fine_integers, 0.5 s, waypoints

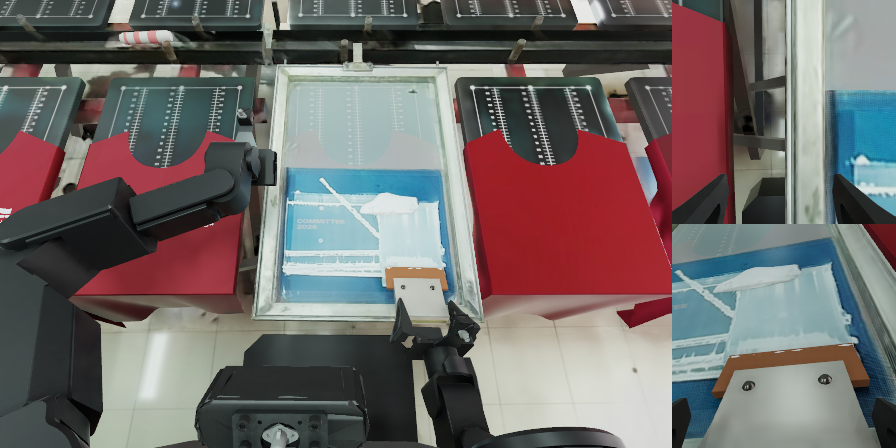R 210 -199 71, 91 5 -41, -2 -98 -18, 99. L 488 140 92, 41 -1 -91, -2 -100 0, 58. Camera 127 -28 711, 36 0 -93, 0 -100 0
21005,-19890,7110,-25214,1692,-16239,9934,48766,13989,9178,30664,-239,6538,5842

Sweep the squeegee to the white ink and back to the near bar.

21004,-19090,6110,-25103,1446,-16297,10000,48818,13971,9109,30654,-195,6438,5960
